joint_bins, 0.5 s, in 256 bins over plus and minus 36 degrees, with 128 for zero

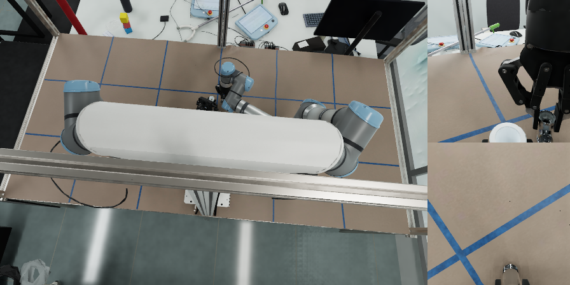R joints 37 -36 67 -84 117 93, 549 -50 50, -5 1 -100, -55 -84 2, 26. L joints -16 -128 -76 -149 -49 -47, 511 29 76, 83 -29 -48, -35 -94 -3, 41. Camera -266 -24 1541, 32 1 -95, 8 -100 2

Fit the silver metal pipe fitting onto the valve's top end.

128 128 128 129 128 128 0 128 128 129 127 128 128 4
